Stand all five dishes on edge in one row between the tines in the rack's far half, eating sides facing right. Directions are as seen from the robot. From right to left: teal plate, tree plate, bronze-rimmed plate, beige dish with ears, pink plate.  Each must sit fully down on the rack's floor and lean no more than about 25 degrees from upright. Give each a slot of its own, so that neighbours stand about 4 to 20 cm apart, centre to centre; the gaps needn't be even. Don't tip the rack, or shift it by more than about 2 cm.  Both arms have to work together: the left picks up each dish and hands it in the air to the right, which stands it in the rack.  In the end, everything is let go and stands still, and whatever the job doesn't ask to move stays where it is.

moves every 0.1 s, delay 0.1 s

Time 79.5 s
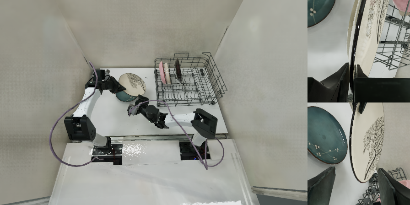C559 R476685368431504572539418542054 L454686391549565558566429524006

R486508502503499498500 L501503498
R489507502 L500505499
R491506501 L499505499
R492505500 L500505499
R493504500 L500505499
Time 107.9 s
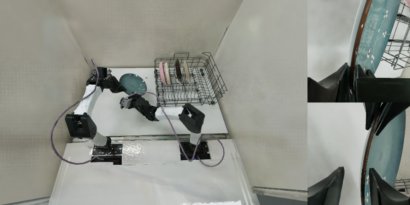C559 R465692380431516571534421550032 L454687390545572553570435529008

R497494504499499504500
R497495503499499504500
R497495503499500503500
R498495503499500503500
R498497502
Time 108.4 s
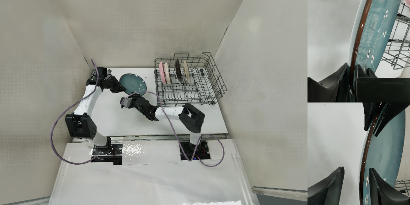C559 R464691381431515571535421551032 L454687390545572553570435529008

hold
hold
hold
hold
hold
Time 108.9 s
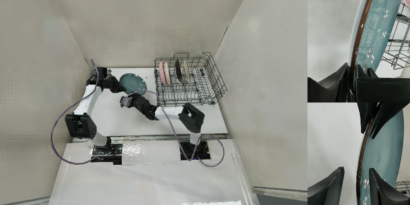C559 R464690381430514570536422551032 L454687390545572553570435529008

hold
R501500500500500500468
R501500500500500500468
R501500500500500500480
R500502499500500499493
R500502499500500499493
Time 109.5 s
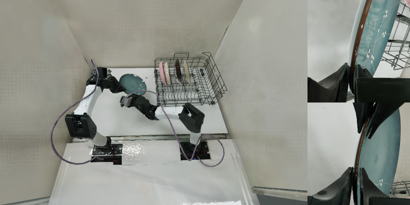C559 R464690382431513571537422551008 L454687390544573553570435530008

R500502499500500499493
R500502499 L501499501501500500525
R501502500 L500499501501500500525
R501502500 L500499501501500500522
R501495501 L499505499
R501495500 L499506499
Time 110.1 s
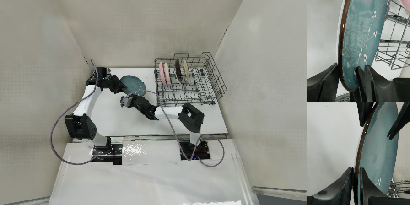C559 R464692381431515570537424553007 L454686391545571555570434528032

R501495500 L499506499
R501495500 L499506499
R501495500 L495499495
R501495500 L491493490
R501496500 L485483483
R501496500 L481474476
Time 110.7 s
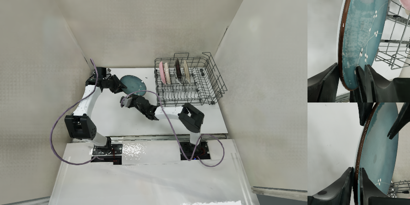C559 R464692382431516570535423552007 L453685390545570555569434528032

R502489506 L476467472498501502500
R502481512501500505493 L474466469497502502500
R501475514501501507494 L478479469494502502500
R504460523502502510494 L480492470490502502500
R505446529503503512494 L483499470489503502500
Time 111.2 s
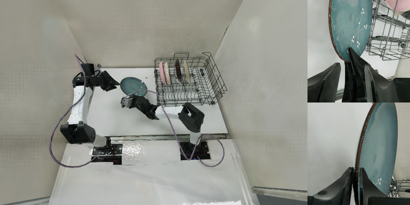C559 R466696383431522569530422555007 L444669385545566561569431524032

R504436531503502514494 L484499473489502502500
R506423532504503517494 L488502479490502501500
R502430521505502517494 L495507483490502501500
R505427518504501518494 L499512486490502501500
R508423517504501518494 L499513488491501501500
